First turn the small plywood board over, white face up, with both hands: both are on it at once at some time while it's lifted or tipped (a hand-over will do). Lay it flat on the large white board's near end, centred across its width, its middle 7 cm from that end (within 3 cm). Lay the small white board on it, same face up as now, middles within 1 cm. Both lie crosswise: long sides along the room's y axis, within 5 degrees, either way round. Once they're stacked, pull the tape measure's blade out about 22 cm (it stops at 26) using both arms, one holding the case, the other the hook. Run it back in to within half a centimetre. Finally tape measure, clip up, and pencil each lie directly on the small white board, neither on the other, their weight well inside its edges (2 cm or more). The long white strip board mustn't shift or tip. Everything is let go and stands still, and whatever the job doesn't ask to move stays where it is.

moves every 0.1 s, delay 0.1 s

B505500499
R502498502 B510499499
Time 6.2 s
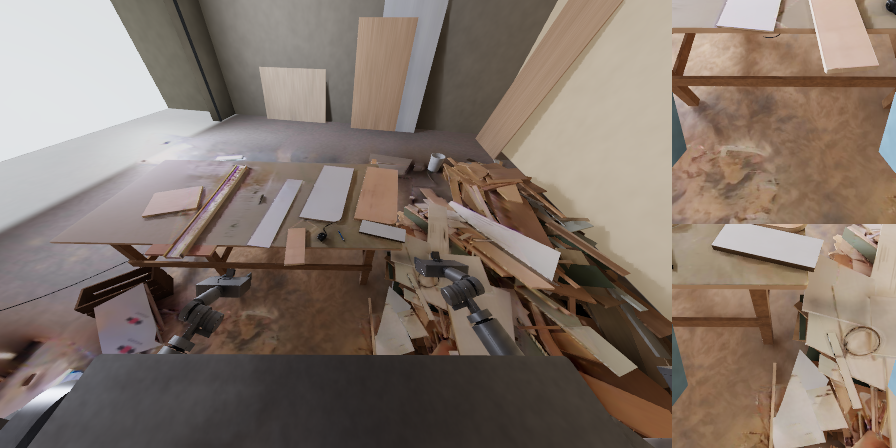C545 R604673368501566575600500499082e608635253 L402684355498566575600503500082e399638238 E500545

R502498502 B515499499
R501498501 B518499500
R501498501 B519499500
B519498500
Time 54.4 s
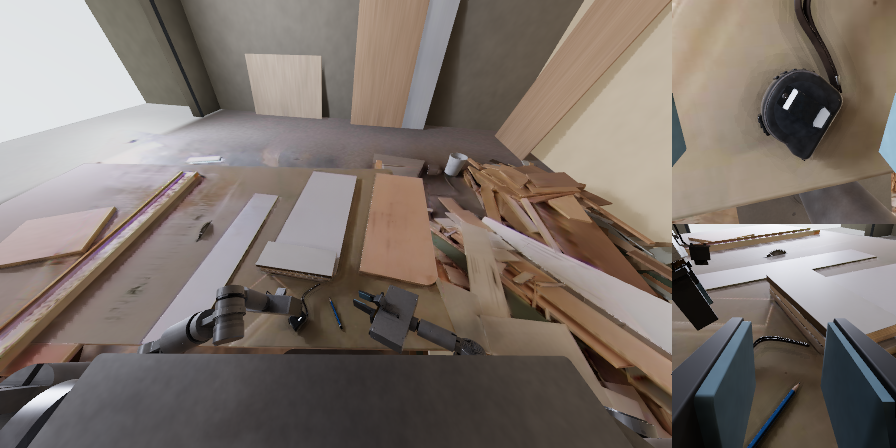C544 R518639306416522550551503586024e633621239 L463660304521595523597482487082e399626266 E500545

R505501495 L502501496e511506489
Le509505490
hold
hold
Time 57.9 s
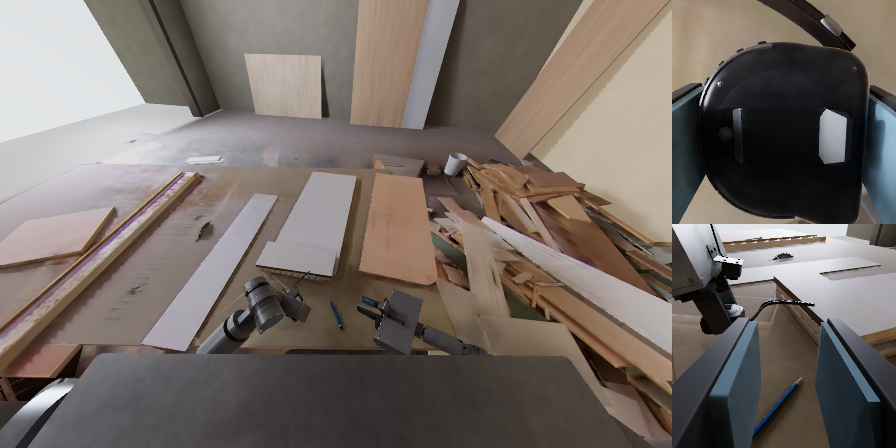C545 R523643310415520549551500586022e636626238 L468668316509598520595497469054e427632262 E500545

R496502502 L498491517497472499490e511490518
R492502504 L497492517496471499490e507490522
R490502506 L496492518496471499490
R484503509 L496492518497471499490
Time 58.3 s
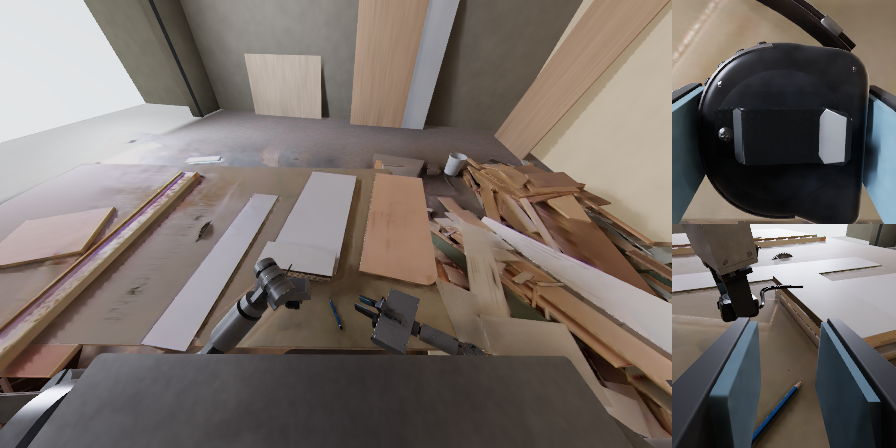C545 R521644312416520549551500586022e633627241 L466664324502599516599496514054e433627270 E500545

R479505512 L496493517496471499490e502487524
R470507517 L496492518496471499490e496486529
R463509521 L496491519497472499490
R460508522 L495491519497472500490
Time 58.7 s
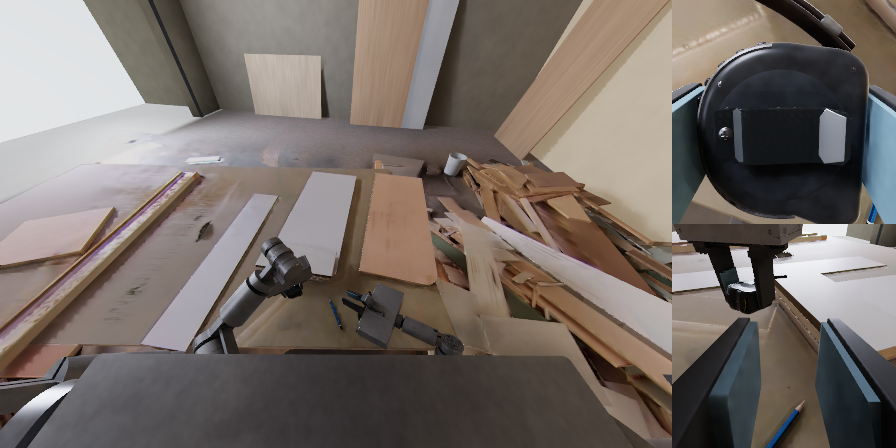C545 R508647319416521550551500586022e622631248 L464661331497599510582496557054e436621279 E500545

R459507523 L495493517496472500490e496483526
R459507523 L496493515497477499490
R458509522 L496493514498481500490
R464507519 L497497508498486500490
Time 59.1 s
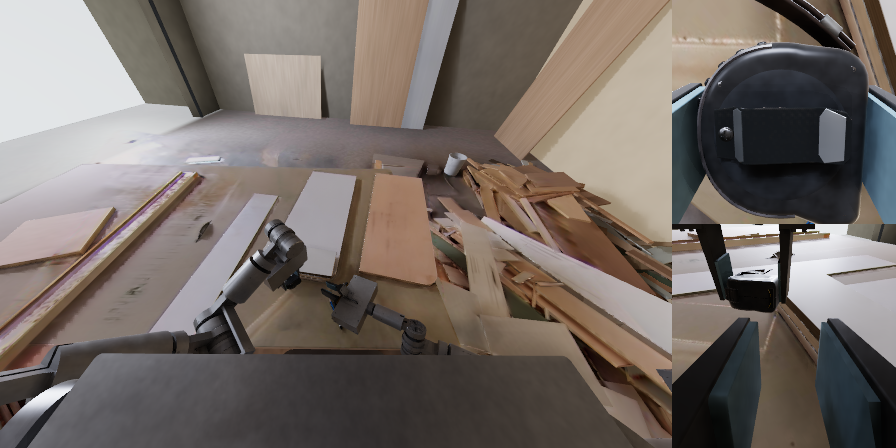C545 R491652329416521549551500586022e604633255 L462658337495600503556500583054e435615287 E500545

R469505517 L499497506500493500490
R478504511 L500500502e488497510
R488503507 Le484498510
R494501503 L498500501
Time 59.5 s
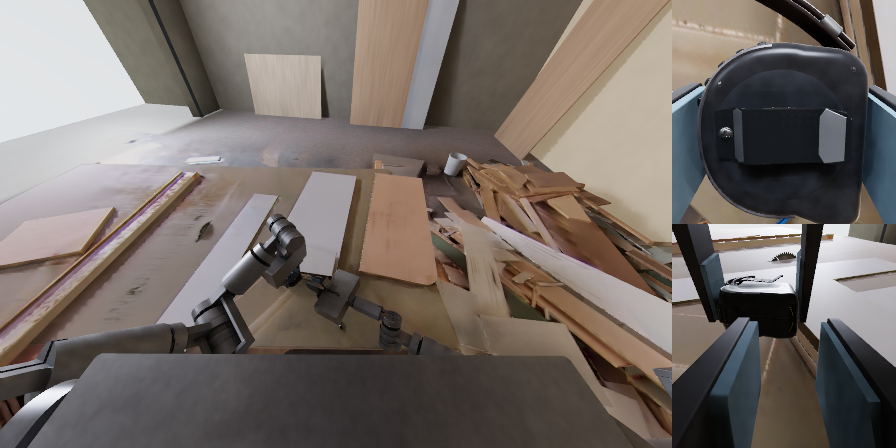C545 R481654334416521549551500586022e591633257 L462658338495600502550501587054e433613290 E500545

hold
hold
hold
hold
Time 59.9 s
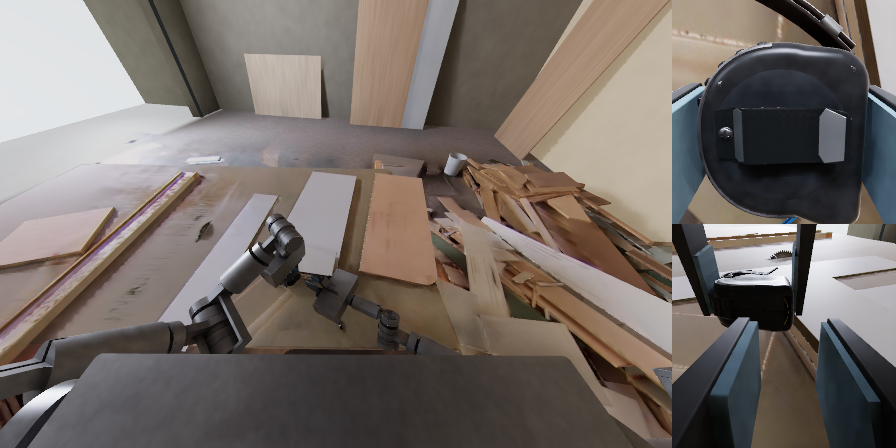C545 R481654334416521550551500586022e590633257 L462658338495600503550500587054e432613291 E500545

hold
hold
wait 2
R498500502
R496501503
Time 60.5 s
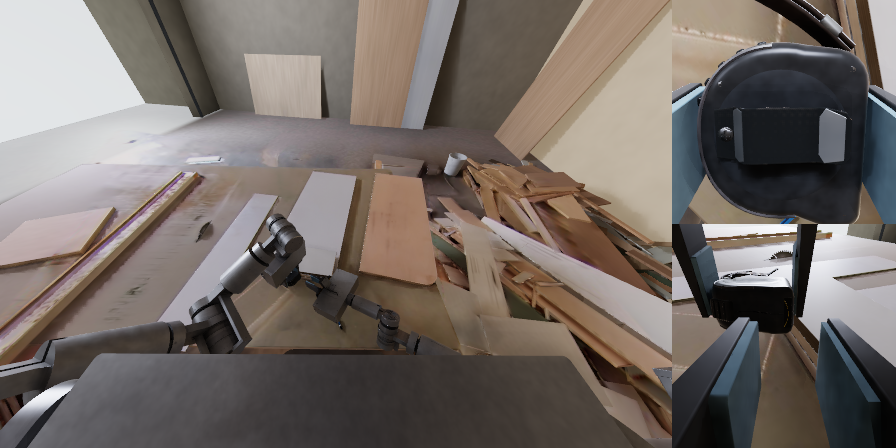C545 R481654334416521550551500586022e588632257 L463658338495600503550500587054e432613291 E500545

R491501505
R487500507
R485500507
R485501507
